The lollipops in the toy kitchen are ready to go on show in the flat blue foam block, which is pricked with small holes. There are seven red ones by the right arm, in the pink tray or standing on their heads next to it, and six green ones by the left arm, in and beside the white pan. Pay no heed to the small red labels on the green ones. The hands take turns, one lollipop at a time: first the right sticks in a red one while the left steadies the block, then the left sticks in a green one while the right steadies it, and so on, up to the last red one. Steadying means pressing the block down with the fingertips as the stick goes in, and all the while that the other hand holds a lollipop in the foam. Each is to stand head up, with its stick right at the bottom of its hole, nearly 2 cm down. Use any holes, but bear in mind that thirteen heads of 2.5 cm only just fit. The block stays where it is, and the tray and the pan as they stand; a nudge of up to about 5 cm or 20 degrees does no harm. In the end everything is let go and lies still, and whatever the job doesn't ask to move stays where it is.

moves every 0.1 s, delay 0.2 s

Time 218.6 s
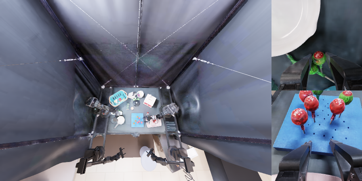C564 R532806278413547490488499599032 L441811303501600504400501507026

L498500498
L497500497
L497498488
L497496480
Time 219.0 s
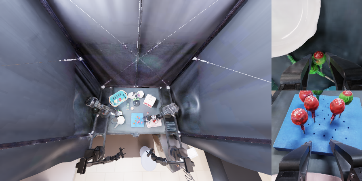C564 R532806278413547490488499599032 L441811302501600505400501507026

L500478481500501499490
L504460486499500497490
L511463493496495490490
L517476495494492485490
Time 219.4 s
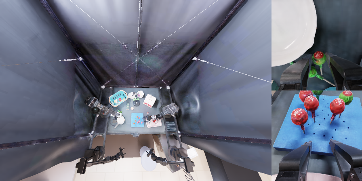C564 R532806278413547490488499599032 L440805297501600505400501508026

L521485496492490481490
L521490498492489481490
L521492500491488482490
L522492500491488482490
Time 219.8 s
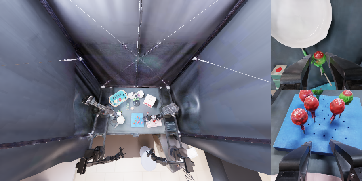C564 R532806278413547490488499599032 L447798295523597497403523494026

L522493501490488483490
L523492500490488483490
L524492500489487484490
L525492499489487484490
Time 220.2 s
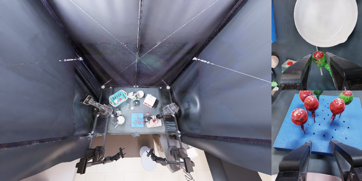C564 R532806278413547490488499599032 L453796295540591492410538479026

L526492500488488485490
L526492499487488485490
L527492500486488486490
L527492499485489487490
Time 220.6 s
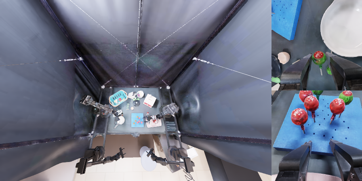C564 R532806278413547490488499599032 L462793295558580487423549459026

L527492499484489488490
L527491500483488489490
L528490499482488489490
L529490499481489489490
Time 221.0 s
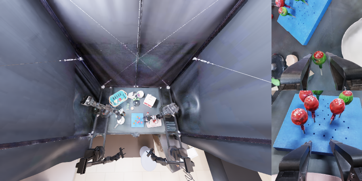C564 R532806278413547490488499599032 L472791294571568482437551441026

L529490499482492489490
L529489499482493489490
L530488498481494489490
L531485497480494489490
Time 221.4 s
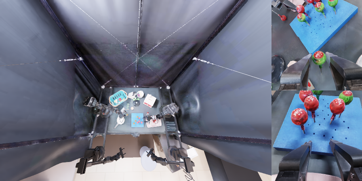C564 R532806278413547490488499599032 L481789294580555478451542423026

L531484498479495490490
L531484498479496490490
L531485497479497490490
L531485497479498490490
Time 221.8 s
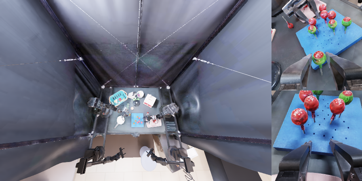C564 R532806278413547490488499599032 L490787294587541472460525412026

L530486497480499490490
L527487497483499491490
L518489498489500494490
L514492496495500496490
